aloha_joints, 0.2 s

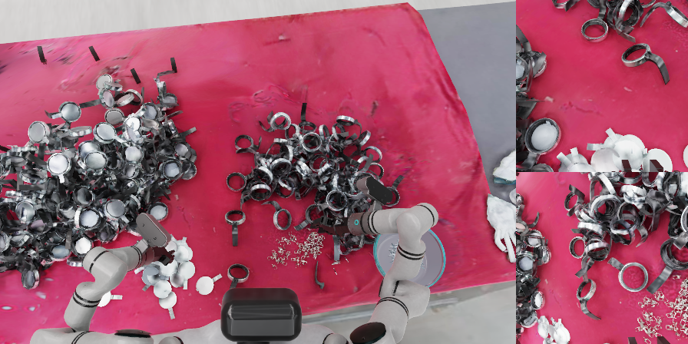R joints 33 99 -55 -100 -112 -123 222, 329 -188 229, 19 55 -82, -25 -77 -58, 26. L joints -8 -86 85 125 119 96 -166, 293 248 152, 33 -24 -92, -73 -68 -8, 26. Camera -5 2 1340, 42 -2 -91, -2 -100 1
[-0.134, -1.502, 1.486, 2.181, 2.078, 1.680, -2.897, 0.40, 0.579, 1.726, -0.955, -1.747, -1.959, -2.155, 3.866, 0.41]

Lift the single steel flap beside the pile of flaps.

[-0.289, -1.507, 1.621, 2.139, 2.109, 1.799, -2.974, 0.41, 0.582, 1.708, -1.019, -1.661, -1.845, -2.118, 3.999, 0.41]
